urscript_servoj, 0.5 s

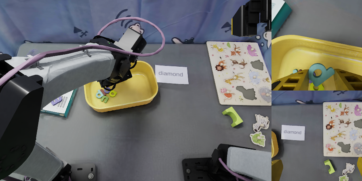R joints -12 76 97 -83 -6 -10, 273 -272 310, 47 0 -88, -1 -100 0, 94. L joints -36 95 58 -38 -23 -55, 305 86 67, 42 18 -89, 38 -93 -1, 31. Camera -25 33 625, 44 -5 -90, -5 -100 3
servoj([-0.2137, 1.3348, 1.6865, -1.4462, -0.0962, -0.1764]) # right
rq_move(0) # right
servoj([-0.6340, 1.6598, 1.0097, -0.6692, -0.4074, -0.9634]) # left
rq_move(170) # left

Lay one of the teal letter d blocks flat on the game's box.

servoj([-0.4142, 1.3814, 0.8681, -0.7006, -0.3258, -0.6928]) # left
rq_move(216) # left
